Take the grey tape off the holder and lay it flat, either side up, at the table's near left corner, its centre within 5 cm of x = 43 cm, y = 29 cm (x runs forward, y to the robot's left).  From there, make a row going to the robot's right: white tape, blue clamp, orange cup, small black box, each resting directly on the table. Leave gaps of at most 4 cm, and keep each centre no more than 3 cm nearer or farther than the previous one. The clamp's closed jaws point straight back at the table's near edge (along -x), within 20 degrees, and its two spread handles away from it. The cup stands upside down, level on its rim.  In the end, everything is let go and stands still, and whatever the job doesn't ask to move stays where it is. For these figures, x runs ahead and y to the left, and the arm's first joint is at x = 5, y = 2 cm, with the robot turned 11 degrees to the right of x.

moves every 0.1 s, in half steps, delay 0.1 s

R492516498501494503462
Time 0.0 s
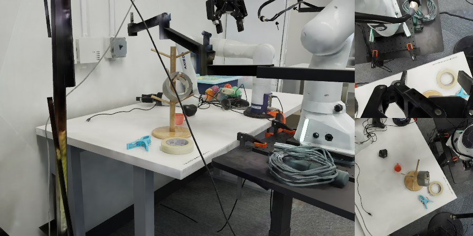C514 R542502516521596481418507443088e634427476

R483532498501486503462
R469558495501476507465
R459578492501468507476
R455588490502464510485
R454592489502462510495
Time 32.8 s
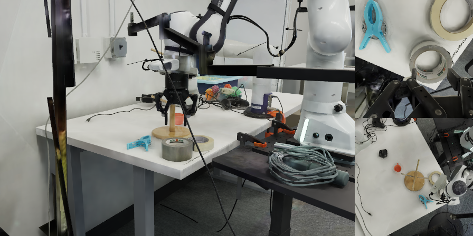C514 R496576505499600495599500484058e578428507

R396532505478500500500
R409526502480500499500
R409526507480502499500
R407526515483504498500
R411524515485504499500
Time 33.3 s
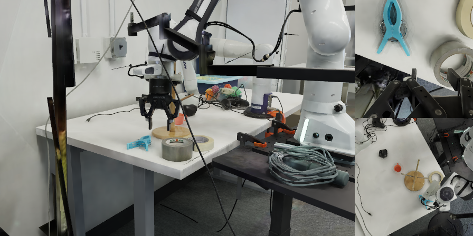C514 R482581509498599488598499480058e567435513

R415524533493508496500
R421524547501512494500
R441520571516518490500
R457516579526520489500
R471512559523516490500
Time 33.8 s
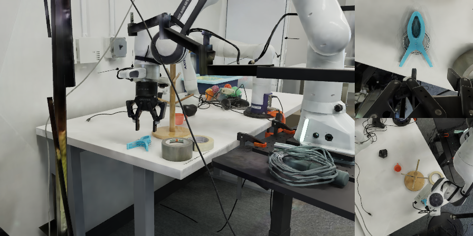C514 R472584520499600494596499472058e560441515

R480506548521514490500
R487504543521514490500
R489504544521512490500
R490504540518512491500
R490506533514510491500
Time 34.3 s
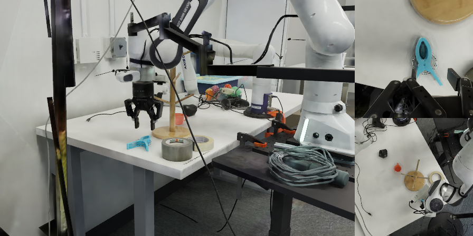C514 R471585528503600508593500464058e557443512

R490506524510508494500
R491506522508506493500
R492504520508506493500
R492504520508506493500
R492504520510506494500
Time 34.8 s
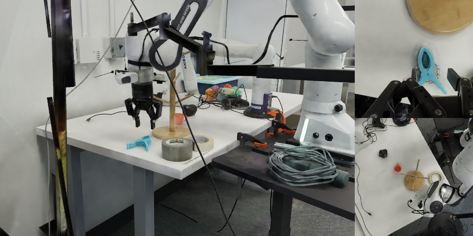C514 R471585533506599515591500459058e556444510

R492504516507504495500
R492506511505502496500
R490506506
R491504504
R492504503
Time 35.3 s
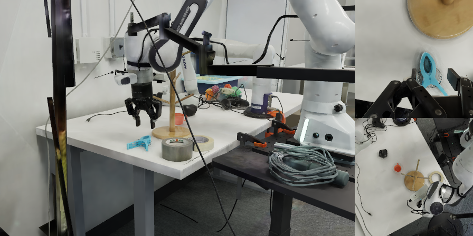C514 R471585534507598517591501458058e555444510

R492504503
R492504503
R493504501
R496502500
hold
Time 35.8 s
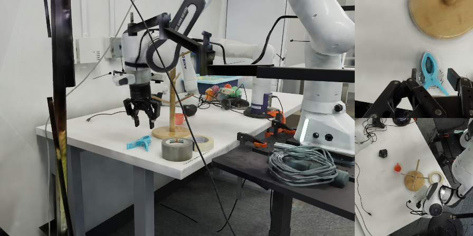C514 R470585535508598517591500458058e554445510

hold
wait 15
R504520493
R503542486
R506562489
R504576497
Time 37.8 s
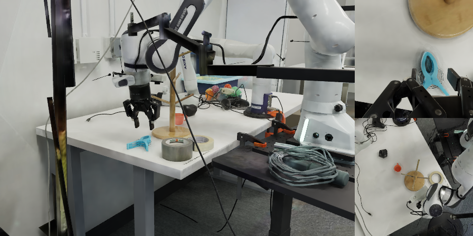C514 R471589533510598517591498458058e553447510

R498568504
R494554508
R490536511
R487524511
R485518512
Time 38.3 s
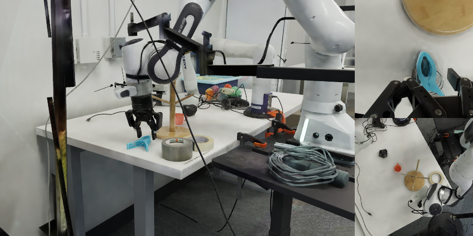C514 R472595532510598516591497458058e550450510

R485518512
R485516512
R485516512
R486518513503502504460
R486518513503502504460
R487518511503502504460
R488514510503500504460
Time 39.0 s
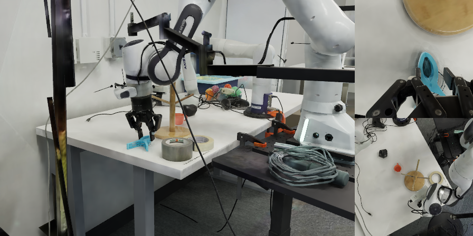C514 R471597533509598517591499458035e550450510

R493508505502500501465
R494502503502500501467
R495502504502500501467
R496502503502500501467
R496476503
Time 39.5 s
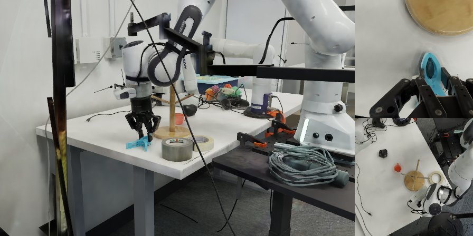C514 R471597534509598517591499458033e550450510

R496452503
R499428502
R504408502
R511420501
R517442498
R521466495
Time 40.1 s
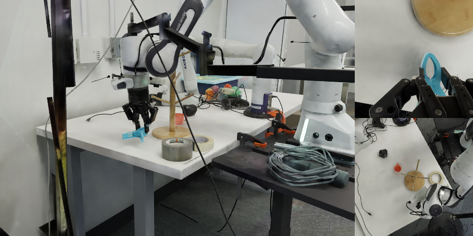C514 R468586535506598518590502457033e553447510

R524484492498498495490
R526488493497498494490
R524488492498498495490
R520486492
R514486494
